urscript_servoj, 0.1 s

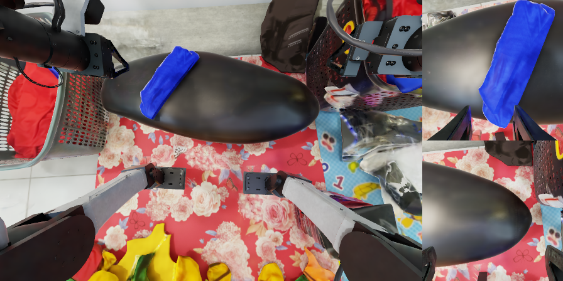R joints -13 77 98 -84 -7 -12, 275 -257 492, 46 1 -89, 2 -100 -1, 98. L joints 13 77 85 -76 12 17, 284 247 437, 41 -12 -90, -11 -99 8, 38. Camera 77 8 738, 13 2 -99, 5 -100 -1
servoj([-0.2228, 1.3460, 1.7140, -1.4683, -0.1142, -0.2106]) # right
rq_move(0) # right
servoj([0.2310, 1.3421, 1.4835, -1.3264, 0.2137, 0.2888]) # left
rq_move(155) # left

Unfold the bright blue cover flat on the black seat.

servoj([0.2431, 1.4886, 1.3194, -1.0309, 0.4385, 0.4847]) # left
rq_move(162) # left
